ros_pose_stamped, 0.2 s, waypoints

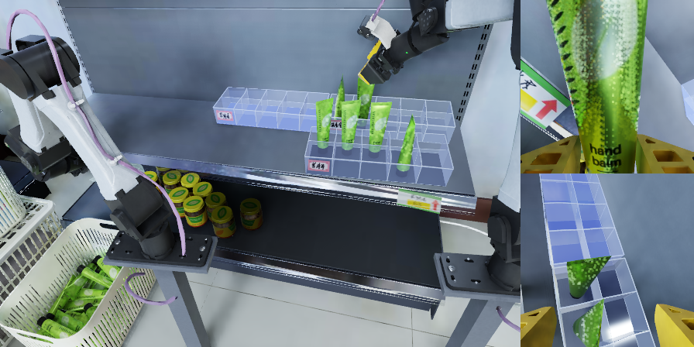R 452 -93 634, 46 66 -60, 89 -36 29, 60. L 286 586 483, 92 -11 -36, 19 -68 70, 31. Camera -416 1 1016, 75 17 -64, 16 -98 -8
right_pose: {position: {x: 0.4520, y: -0.0934, z: 0.6337}, orientation: {x: -0.704, y: -0.552, z: -0.427, w: 0.132}}
right_gripper: {position: 0.0598}
left_pose: {position: {x: 0.2858, y: 0.5856, z: 0.4826}, orientation: {x: 0.771, y: 0.296, z: 0.497, w: 0.265}}
left_gripper: {position: 0.0306}

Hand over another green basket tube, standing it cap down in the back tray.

right_pose: {position: {x: 0.4569, y: -0.0873, z: 0.6512}, orientation: {x: -0.683, y: -0.557, z: -0.463, w: 0.097}}
right_gripper: {position: 0.0602}
left_pose: {position: {x: 0.3274, y: 0.5814, z: 0.5348}, orientation: {x: 0.770, y: 0.157, z: 0.566, w: 0.251}}
left_gripper: {position: 0.0000}
